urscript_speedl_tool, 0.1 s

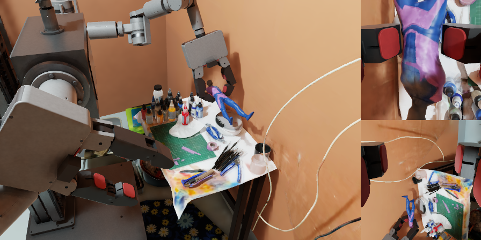R -69 462 389, 74 64 23, -62 77 -14, 106. L 181 709 1063, 32 91 -25, -92 24 -31, 24. Camera 884, 0 62 79, 100 0 0

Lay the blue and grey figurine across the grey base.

speedl(in_tool([0.000, 0.000, 0.000, 0.00, 0.00, 0.00]), a=5) # right
rq_move(0) # right
speedl(in_tool([-0.075, -0.078, 0.143, -0.05, 0.02, 0.01]), a=5) # left
rq_move(220) # left
